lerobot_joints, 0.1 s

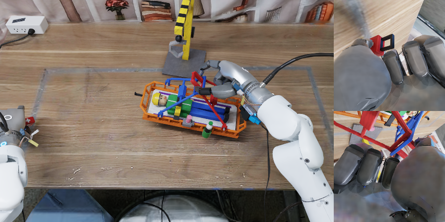R joints -62 -26 -10 -130 -29 -25 32, 526 -63 224, 15 75 -65, -98 22 2, 34, tips -36 -148 228, -32 -191 229, -10 -145 132, 11 -149 125, 27 -153 115. L joints 82 55 5 -111 59 40 -10, 495 492 59, 33 26 -91, 79 45 42, 20, tips -26 151 233, -27 179 233, -4 146 139, 19 148 135, 33 153 123. Camera 38 34 879, 52 -1 -86, -2 -100 0
{"right_j1.pos": -62.2, "right_j2.pos": -25.7, "right_j3.pos": -9.6, "right_j4.pos": -130.3, "right_j5.pos": -28.7, "right_j6.pos": -24.9, "right_j7.pos": 32.2, "right_grip.pos": 36, "right_thumb_x.pos": -35.9, "right_thumb_y.pos": -147.5, "right_thumb_z.pos": 228.0, "right_index_x.pos": -32.3, "right_index_y.pos": -191.1, "right_index_z.pos": 229.4, "right_middle_x.pos": -9.8, "right_middle_y.pos": -145.2, "right_middle_z.pos": 131.8, "right_ring_x.pos": 10.7, "right_ring_y.pos": -148.8, "right_ring_z.pos": 125.1, "right_little_x.pos": 26.9, "right_little_y.pos": -153.2, "right_little_z.pos": 115.1, "left_j1.pos": 82.1, "left_j2.pos": 55.1, "left_j3.pos": 4.9, "left_j4.pos": -110.8, "left_j5.pos": 59.3, "left_j6.pos": 39.8, "left_j7.pos": -9.9, "left_grip.pos": 21, "left_thumb_x.pos": -26.0, "left_thumb_y.pos": 150.6, "left_thumb_z.pos": 232.8, "left_index_x.pos": -26.7, "left_index_y.pos": 179.2, "left_index_z.pos": 233.3, "left_middle_x.pos": -3.9, "left_middle_y.pos": 145.8, "left_middle_z.pos": 139.0, "left_ring_x.pos": 18.5, "left_ring_y.pos": 147.7, "left_ring_z.pos": 135.1, "left_little_x.pos": 32.7, "left_little_y.pos": 152.6, "left_little_z.pos": 122.8}

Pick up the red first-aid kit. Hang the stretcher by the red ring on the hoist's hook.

{"right_j1.pos": -58.1, "right_j2.pos": -25.8, "right_j3.pos": -9.6, "right_j4.pos": -127.0, "right_j5.pos": -27.0, "right_j6.pos": -24.8, "right_j7.pos": 31.8, "right_grip.pos": 0, "right_thumb_x.pos": -35.9, "right_thumb_y.pos": -147.5, "right_thumb_z.pos": 228.0, "right_index_x.pos": -32.2, "right_index_y.pos": -191.0, "right_index_z.pos": 229.4, "right_middle_x.pos": -9.8, "right_middle_y.pos": -145.2, "right_middle_z.pos": 131.7, "right_ring_x.pos": 10.7, "right_ring_y.pos": -148.8, "right_ring_z.pos": 125.1, "right_little_x.pos": 26.9, "right_little_y.pos": -153.3, "right_little_z.pos": 115.1, "left_j1.pos": 81.1, "left_j2.pos": 57.9, "left_j3.pos": 7.4, "left_j4.pos": -110.4, "left_j5.pos": 62.3, "left_j6.pos": 38.8, "left_j7.pos": -10.7, "left_grip.pos": 0, "left_thumb_x.pos": -26.0, "left_thumb_y.pos": 150.6, "left_thumb_z.pos": 232.8, "left_index_x.pos": -26.7, "left_index_y.pos": 179.3, "left_index_z.pos": 233.3, "left_middle_x.pos": -3.8, "left_middle_y.pos": 145.7, "left_middle_z.pos": 139.1, "left_ring_x.pos": 18.5, "left_ring_y.pos": 147.7, "left_ring_z.pos": 135.1, "left_little_x.pos": 32.7, "left_little_y.pos": 152.7, "left_little_z.pos": 122.8}
